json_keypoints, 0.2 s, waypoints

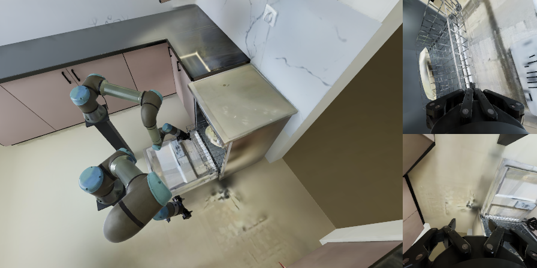R 373 -530 458, 47 8 -88, -16 99 0, 87. L 635 87 176, 60 -18 -78, -75 23 -62, 0. Camera 357 -774 1681, 23 49 -84, 91 -42 0
{"right": {"points": [316.3, -539.0, 563.4, 381.3, -582.6, 457.9, 363.7, -477.1, 457.7]}, "left": {"points": [563.3, 108.6, 269.6, 627.3, 89.7, 169.3, 642.4, 85.0, 181.8]}}

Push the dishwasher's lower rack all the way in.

{"right": {"points": [316.5, -538.6, 563.5, 381.4, -582.6, 458.0, 363.7, -476.6, 457.6]}, "left": {"points": [632.2, 105.6, 262.8, 703.0, 85.6, 167.5, 717.2, 81.6, 181.1]}}
